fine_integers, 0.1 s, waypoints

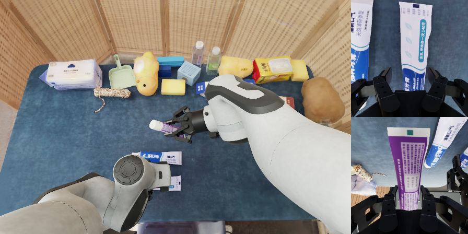R 470 46 144, -10 84 -54, -99 -12 -1, 34. L 289 103 34, 0 -4 -100, -99 -15 0, 63. Camera 235 9 837, 38 2 -93, 9 -100 1
47007,4554,14411,-17288,15252,9403,3380,28933,10266,3437,23555,-20327,437,6268

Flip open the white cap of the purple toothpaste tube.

47084,4596,14224,-17356,15406,9320,8,30276,11005,9074,22502,-19916,2147,6116
